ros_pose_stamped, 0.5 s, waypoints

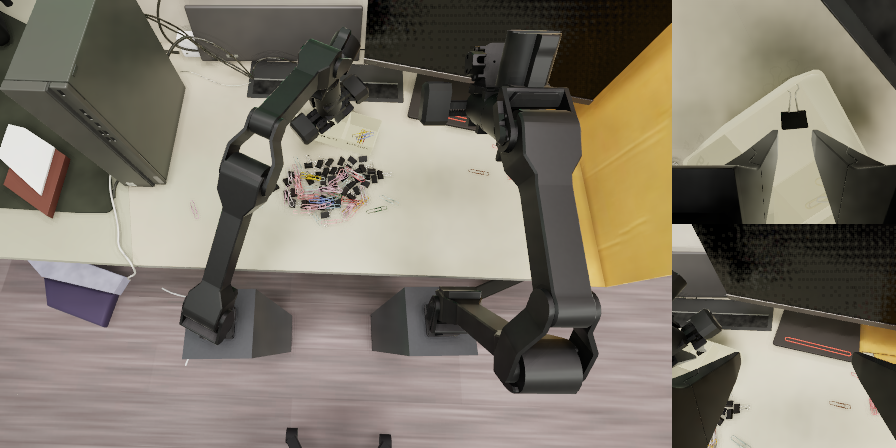R 352 -236 268, 75 -1 -66, 0 -100 0, 86. L 463 -8 24, 14 -8 -99, 61 -78 15, 25. Camera -46 -4 772, 32 -1 -95, -1 -100 1
right_pose: {position: {x: 0.3521, y: -0.2356, z: 0.2675}, orientation: {x: 0.910, y: -0.001, z: 0.415, w: 0.003}}
right_gripper: {position: 0.0860}
left_pose: {position: {x: 0.4629, y: -0.0077, z: 0.0244}, orientation: {x: 0.942, y: 0.325, z: 0.055, w: 0.059}}
left_gripper: {position: 0.0254}

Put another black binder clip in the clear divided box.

right_pose: {position: {x: 0.3521, y: -0.2357, z: 0.2678}, orientation: {x: 0.910, y: -0.001, z: 0.415, w: 0.003}}
left_pose: {position: {x: 0.4383, y: -0.0058, z: 0.0767}, orientation: {x: 0.951, y: 0.299, z: 0.051, w: 0.051}}
left_gripper: {position: 0.0252}
